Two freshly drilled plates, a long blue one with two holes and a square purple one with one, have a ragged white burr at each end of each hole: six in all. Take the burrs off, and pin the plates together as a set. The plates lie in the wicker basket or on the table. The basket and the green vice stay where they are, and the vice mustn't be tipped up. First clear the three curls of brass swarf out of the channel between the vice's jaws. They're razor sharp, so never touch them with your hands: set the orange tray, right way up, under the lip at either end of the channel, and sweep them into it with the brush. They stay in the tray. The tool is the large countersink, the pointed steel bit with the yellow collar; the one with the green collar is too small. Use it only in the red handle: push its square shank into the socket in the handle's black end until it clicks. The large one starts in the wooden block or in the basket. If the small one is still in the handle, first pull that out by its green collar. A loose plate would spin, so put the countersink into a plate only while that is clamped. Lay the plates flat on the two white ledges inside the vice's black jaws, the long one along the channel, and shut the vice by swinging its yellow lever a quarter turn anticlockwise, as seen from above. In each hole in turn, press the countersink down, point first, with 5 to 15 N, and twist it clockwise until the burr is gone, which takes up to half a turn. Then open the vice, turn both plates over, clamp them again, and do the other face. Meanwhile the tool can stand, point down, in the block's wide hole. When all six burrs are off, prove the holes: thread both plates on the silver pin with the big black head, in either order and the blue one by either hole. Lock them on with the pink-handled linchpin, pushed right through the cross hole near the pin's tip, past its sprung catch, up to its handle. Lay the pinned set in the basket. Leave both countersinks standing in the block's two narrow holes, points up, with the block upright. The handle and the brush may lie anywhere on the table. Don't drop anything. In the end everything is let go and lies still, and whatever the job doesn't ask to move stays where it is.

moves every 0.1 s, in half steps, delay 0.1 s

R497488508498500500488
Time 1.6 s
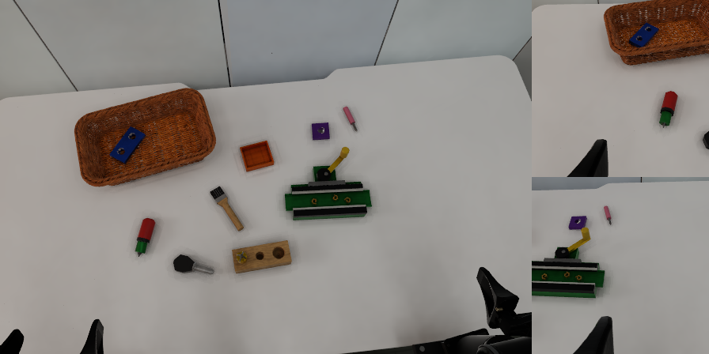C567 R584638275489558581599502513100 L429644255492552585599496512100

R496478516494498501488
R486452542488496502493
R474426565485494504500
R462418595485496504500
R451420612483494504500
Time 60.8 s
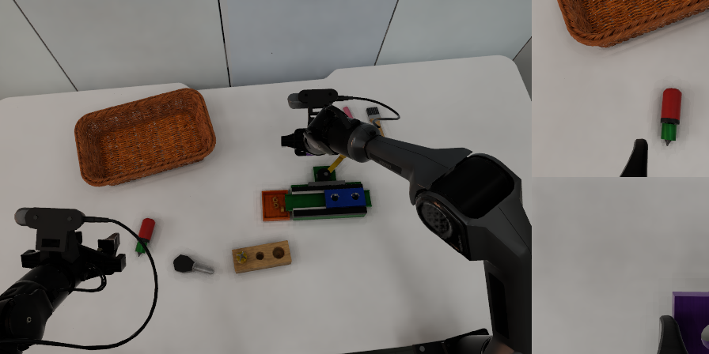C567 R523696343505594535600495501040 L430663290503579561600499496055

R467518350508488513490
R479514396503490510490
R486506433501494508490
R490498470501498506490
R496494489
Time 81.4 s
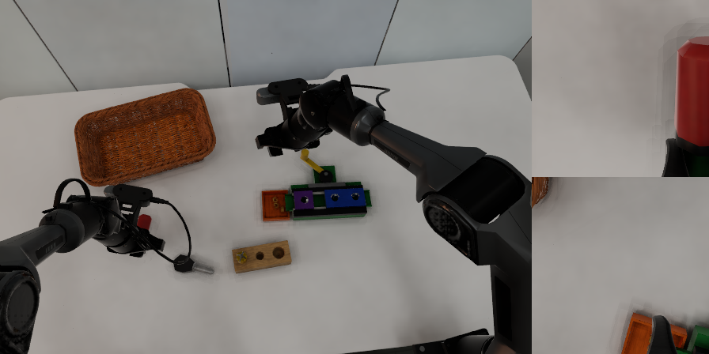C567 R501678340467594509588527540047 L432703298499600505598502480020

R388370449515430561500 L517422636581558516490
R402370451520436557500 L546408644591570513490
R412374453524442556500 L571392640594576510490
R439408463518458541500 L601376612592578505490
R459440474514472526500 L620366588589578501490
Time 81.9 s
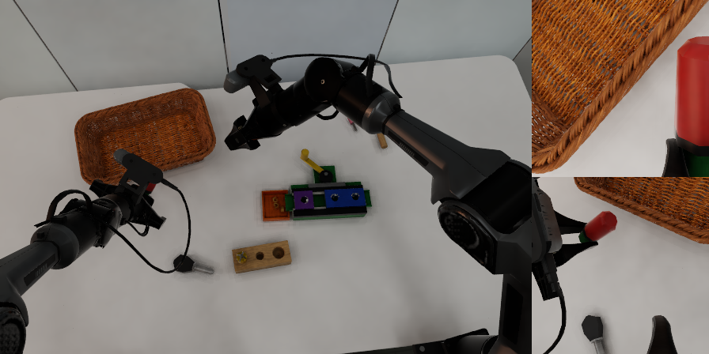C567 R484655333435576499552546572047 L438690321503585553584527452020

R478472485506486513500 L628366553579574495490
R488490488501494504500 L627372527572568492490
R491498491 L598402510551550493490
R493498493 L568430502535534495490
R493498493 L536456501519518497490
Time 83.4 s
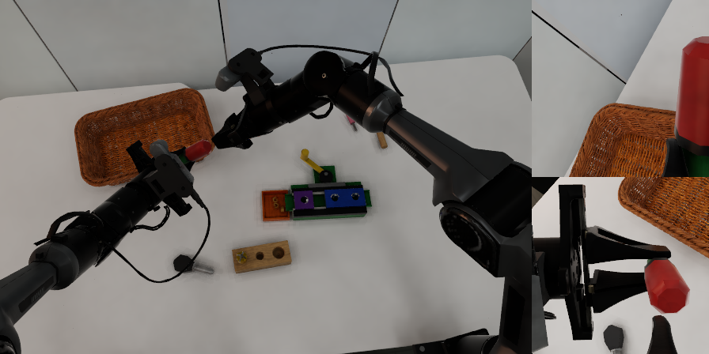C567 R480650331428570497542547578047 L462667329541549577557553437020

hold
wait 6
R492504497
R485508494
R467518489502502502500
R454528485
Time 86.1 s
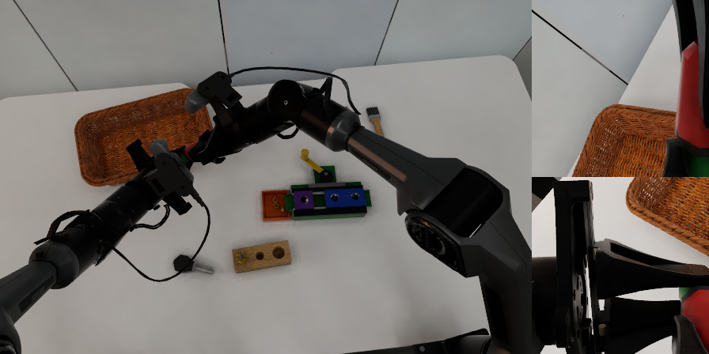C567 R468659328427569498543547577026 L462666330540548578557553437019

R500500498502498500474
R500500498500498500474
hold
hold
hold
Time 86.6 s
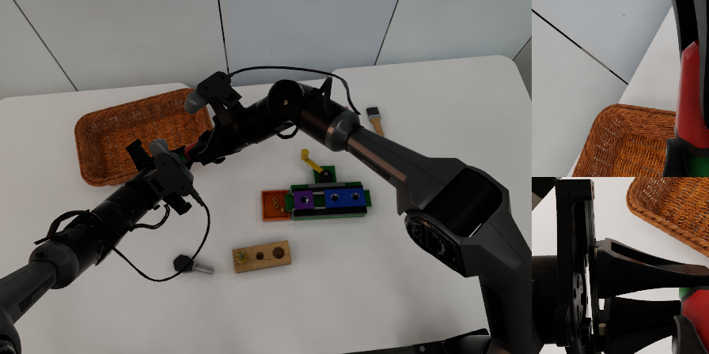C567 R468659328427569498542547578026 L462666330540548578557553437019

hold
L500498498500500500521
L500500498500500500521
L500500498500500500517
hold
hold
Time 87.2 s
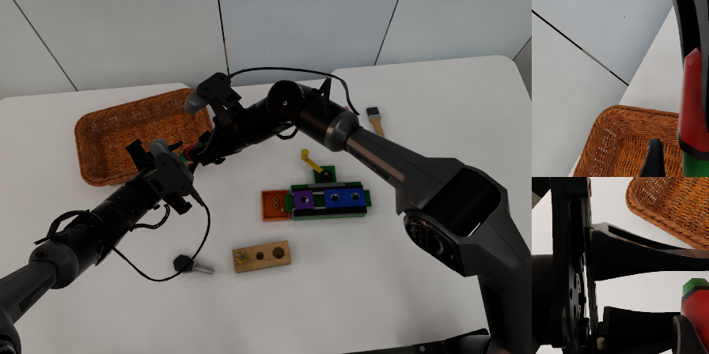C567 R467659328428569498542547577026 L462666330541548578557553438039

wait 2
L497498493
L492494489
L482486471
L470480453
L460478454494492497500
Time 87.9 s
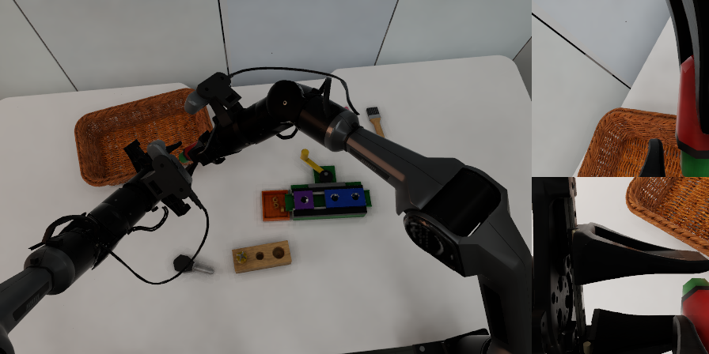C567 R467659328427569498542547577026 L462663328541547578556555438039

L453478461492486497500
R514498516511506496490 L434476494486460484500
R528500530522510491490 L412474521480436473500
R568492560549518483490 L405474531470418455500
R602486590572526476490 L405470529466410442500
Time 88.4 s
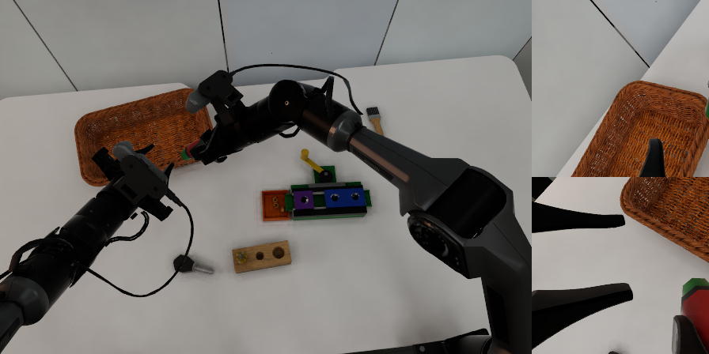C567 R470658329429570503545542579026 L451656325528548583573546449039

R627462599597524474490 L434474509462414428500
R641436601611520474490 L461480490459420419500
R635406572618508479490 L502482472454432410500
R623384544622496481490 L532480462453442406500
R598376496617482487490 L574470452450458400500
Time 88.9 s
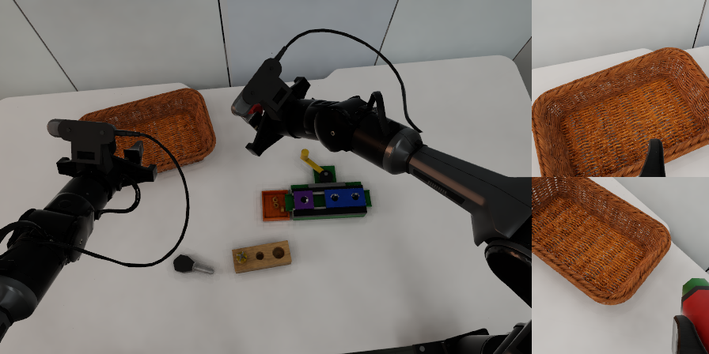C567 R494648344443561555556480581026 L441650326507561579600493496039

R559408484584482492490 L564478463466476430500
R543406454581472498490 L579470457466482428500
R533412412581460500490 L600452450465490424500
R530408375587450503490 L626430440461494409500
R521422343580442506490 L637408433461504409500
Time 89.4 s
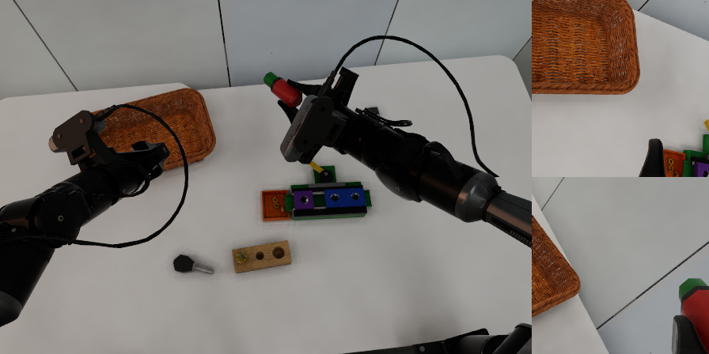C567 R507628337433523570541432561026 L457642319531569565580444522039

R513438328572440506490 L636398429464512414500
R511462328557442508490 L626388423467520422500
R512478334547444507490 L619380418470524427500
R512490378531458507490 L603380418475526436500
R508496418520472505490 L589384418478528440500
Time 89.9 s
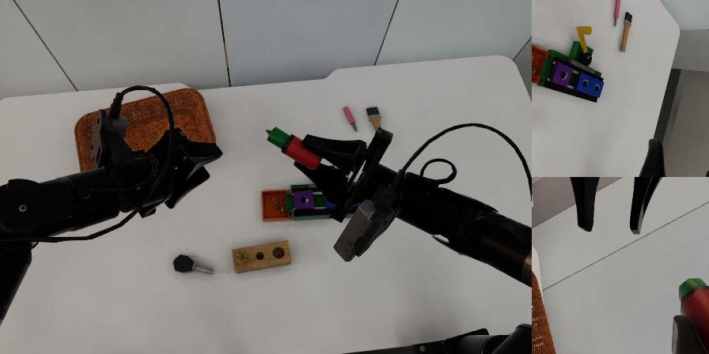C567 R510616305410494544525412540026 L482621306570553549541415534039

R504500458508484503490 L560414438486522458500
R503504478504492503490 L539444455490518472500
R502506486 L520472475494512487500
R503506490 L511486483497508495500
R503506490 L506494489498506498500
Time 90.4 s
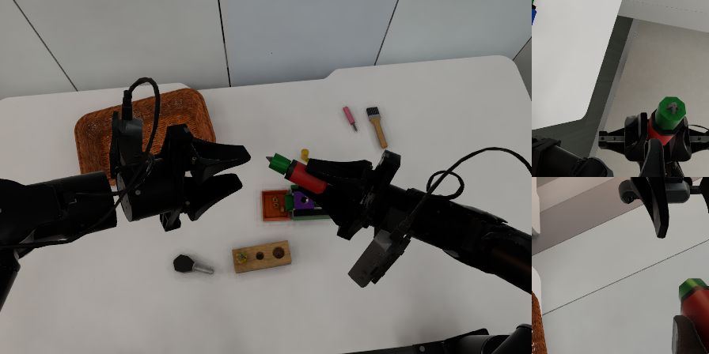C567 R510615299407490536523410536026 L491607298584537538523410537039

R501504492 L505498491
R501504492 L503498490
R501504494 L503498490
R500504498 L503498492
L503498496
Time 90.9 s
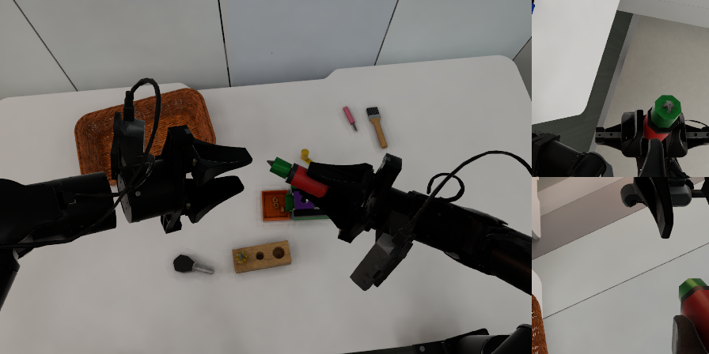C567 R510616298407490535524410536026 L492607297585537536523410538039

hold
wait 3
L506506503500498502500
L512512504
L525524510501498504500
L534536517503494508500
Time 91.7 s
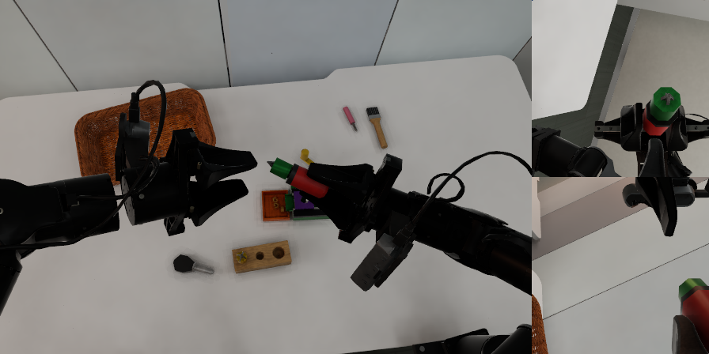C567 R510616298407489535524410536026 L494606296586537535524410536039

L539542524503494508500
L538542528501494506500
L532538527499494506500
L531534525499494504500
L521526521
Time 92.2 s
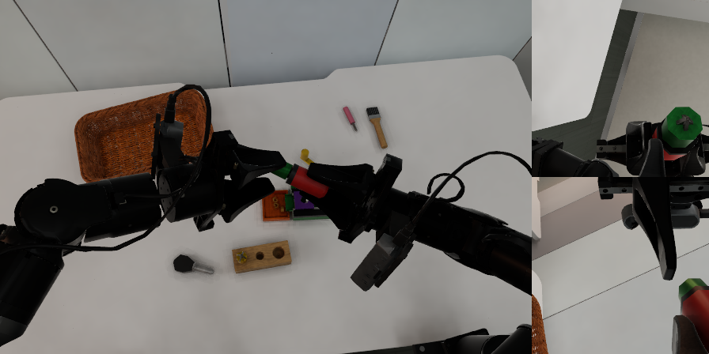C567 R510616298407489535524410536026 L502612299585539536526410535039

L514520518
L504514513
L501512510
L499510508
L499510508
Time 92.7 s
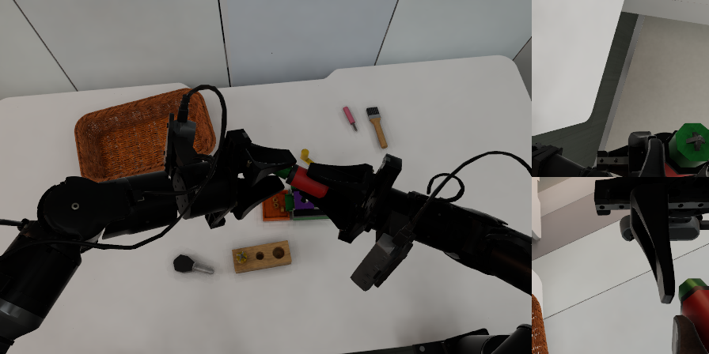C567 R510616298407490535524410536026 L504613300584539537526410535039

L499510508
L499510506
L499508504498498502461
L500506502498500502461
L500504500498500500475
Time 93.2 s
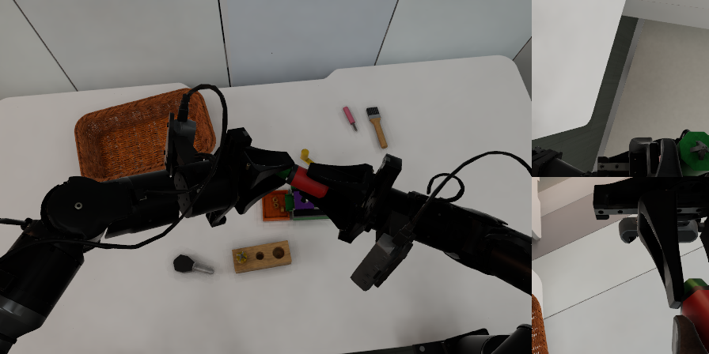C567 R511616298407489535524410536026 L504614301584539538526410536022

L500500498500500500481
L500500500500500500481
L500500500500500500481
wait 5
L500500498500498500490
L500500498500494502490
R502502500 L498500500502492502490
L498498498503490505490
R504502499 L497498495503490505490
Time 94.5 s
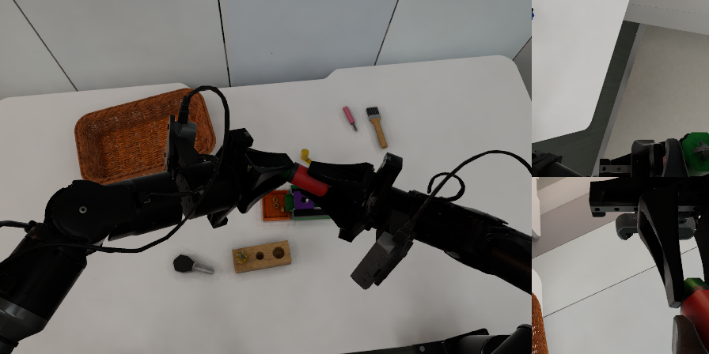C567 R511616298407490535524410536026 L504615301582540541526411537020

R502502498 L496498497503490505490
L496498497503490505490
L494496501504490503490
L493496503504492503490
L491496507504494503490
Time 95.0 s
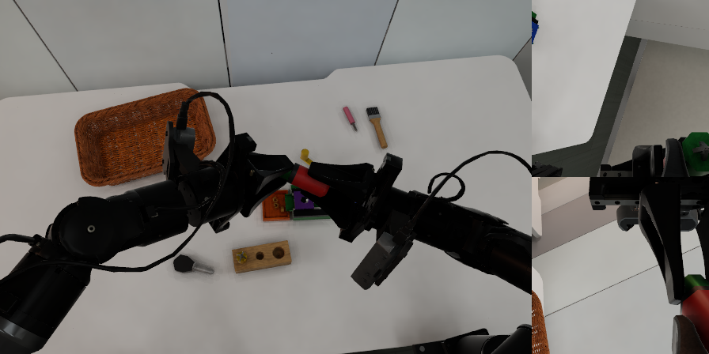C567 R511616298407490535523410536026 L504615301579542546526411537020

L488496510504494503490
L486496514504492501490
L484494516504492501490
L484494516504492501490
L481494519504492501490
L479494519504490501490
L477494521504490501490
L477494521504490501490
L475494521504490501490
L477494521504490501490
L477494521504490501490
L477494521504490501490
L477494521504490501490
L477494521504492501490
L479494519504492501490
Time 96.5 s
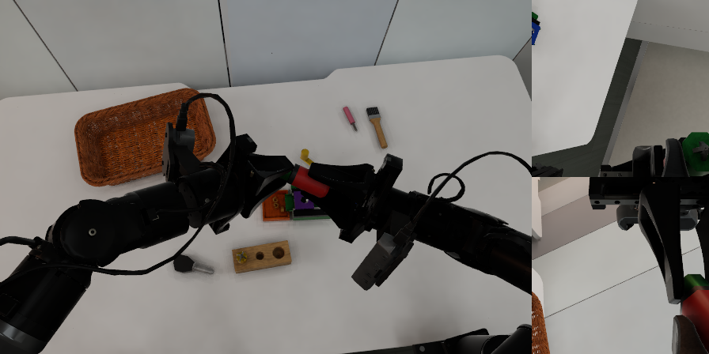C567 R511616298407490535523410536026 L504615301578542546526411537020

L483494518504492501490
R499498496
L516502484498506500490
L521504479496510499490
L519504479496510499490
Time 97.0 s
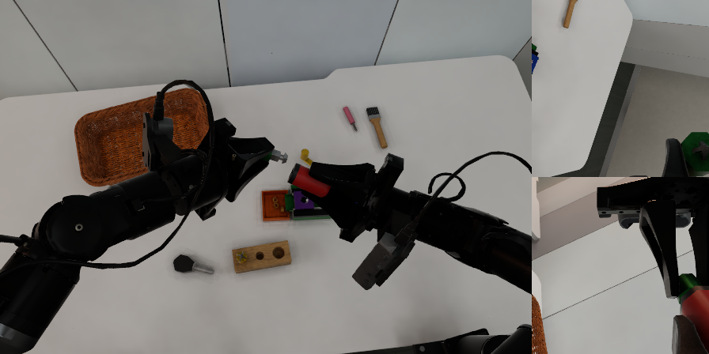C567 R511616298407489535524410536026 L498614306573541554524410536020

L515504482496508499490
L510502487498506500490
L507502493
hold
hold
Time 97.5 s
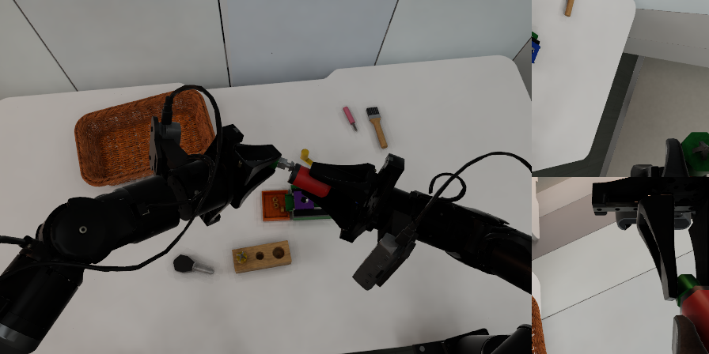C567 R511616298407489535524410536026 L500614304575542551525410536020

R500504502
R506506499
R515508496500500498490
R519540495504498486490
R521570493508496475490
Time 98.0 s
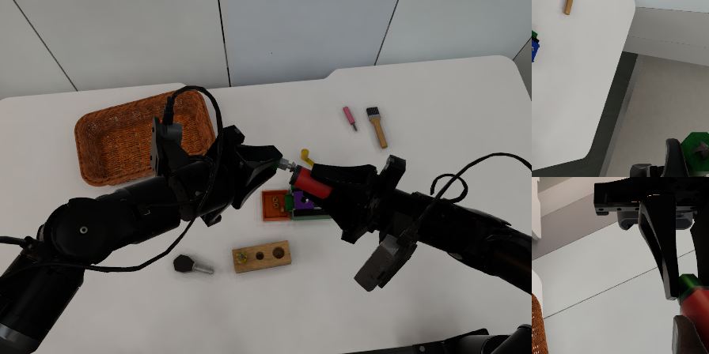C567 R512617297407491534522409536026 L501614304576541551525410536020

R516618490514490458490 L488516512503496508490
R510654487520484444490 L480530523504494515490
R511680477521476436490 L458566550513488534490
R519688468522470434490 L436596576521484552490
R528676458519466438490 L413616594531484567490
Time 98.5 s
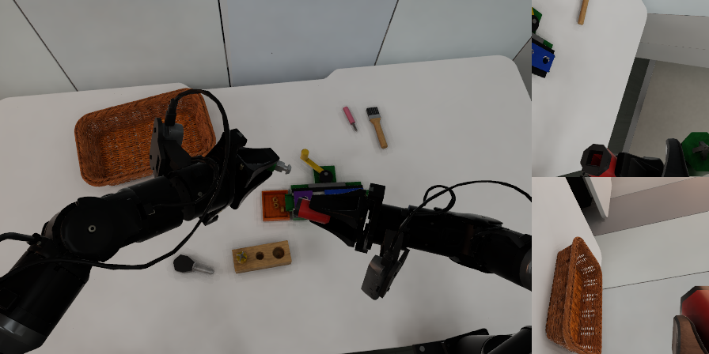C567 R515642294405518525489404527026 L498620306571548553533412535020

R534662450518464444490 L400620601537486576490
R530616458512472461490 L394616602546494586490
R522576471507480477490 L394608600551504590490
R514538484504490488490 L414598591557522593490
R507520491501494496490 L432590581559536594490
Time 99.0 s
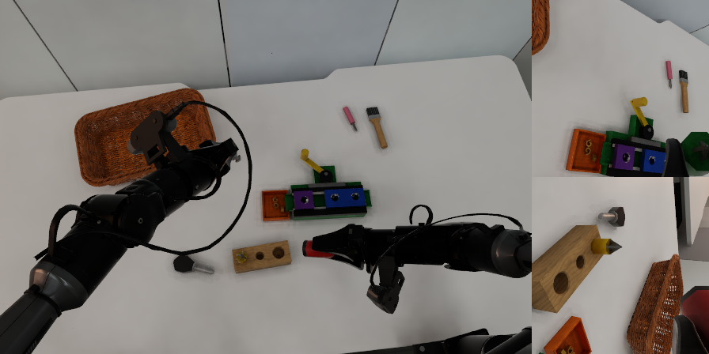C567 R520666287411544510457410511026 L479649325536563569580442512020

R505512495 L465576560553546580490
R505510495 L489548537541542554490
R505508495 L511550524539554552490
R505506497 L539564496536572546490
R503504496 L561586472535590548490
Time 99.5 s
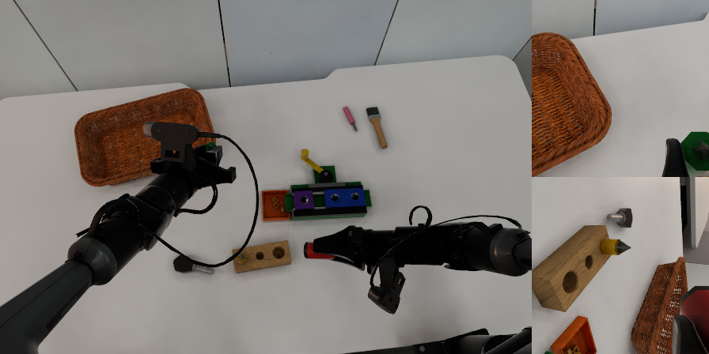C567 R520667287411545509456411511026 L475664331532560574595482474020

R501502496 L579596433525600536490
L586596408519604525490
L580586380508600511490
L573578363501596504490
L557562357494584497490
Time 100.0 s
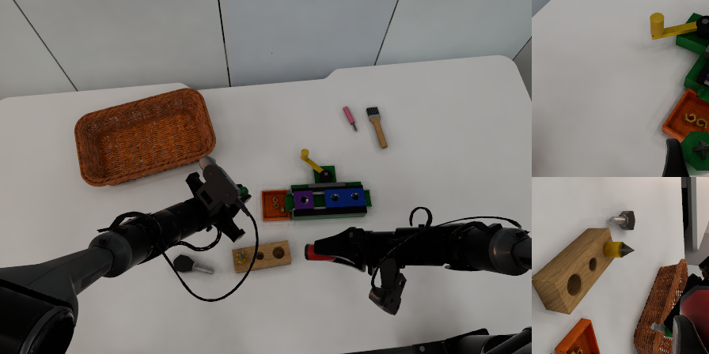C567 R521668286411545508456411511026 L489685314561562549558506419019

L545550357491576493490
L530530393491554491490
L519514428493536491490
L509502463495518493490
L505496482497508493490
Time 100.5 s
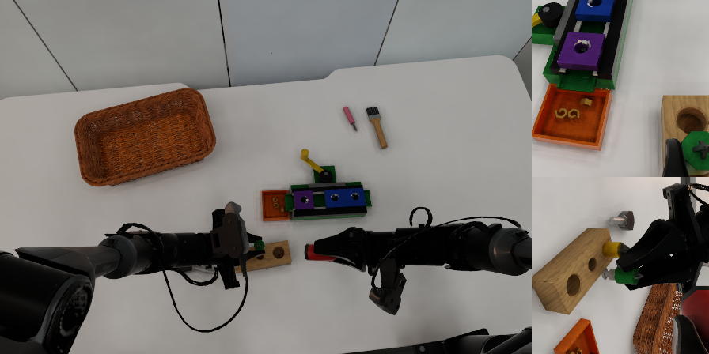C567 R520668286411545508456411511026 L496693293576562517521502402019

L501496490497502495490
L501496492497502495490
L501496492497502495490
L501496492497500495490
L503496494
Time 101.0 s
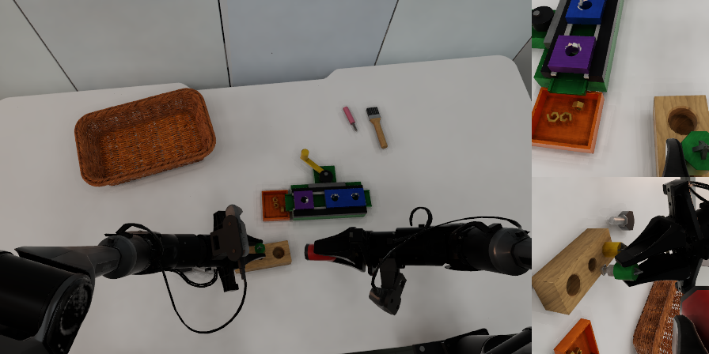C567 R520668286411545508456411511026 L496693292577562515519501402019

L503498496
hold
hold
hold
hold
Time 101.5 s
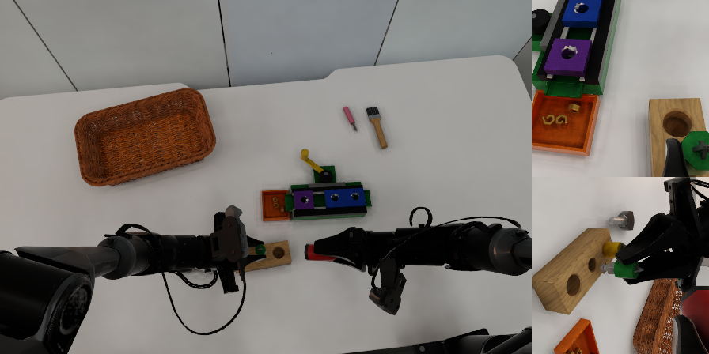C567 R520668286411545508456411511026 L496693291578561515519500402019

L498502500
L498504500498500502490
L498506500
L498508500497502504490
L498508500
L498506502
L497508506
L499510508
